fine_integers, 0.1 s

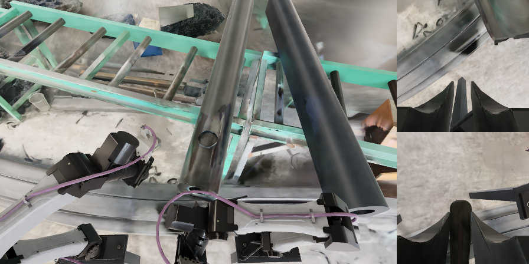R -62 -3 838, -66 38 -65, 28 92 26, 26. L 188 119 916, 46 -42 -78, -67 -74 1, 21. Camera -86 -31 1563, 55 -3 -83, -2 -100 3
-6227,-258,83775,-2019,-23061,-4553,2552,18803,11868,91610,25783,-9836,8933,2115

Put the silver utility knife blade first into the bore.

-6469,-31,82702,-1721,-23146,-4115,0,18796,11878,91600,25776,-9835,8945,2074
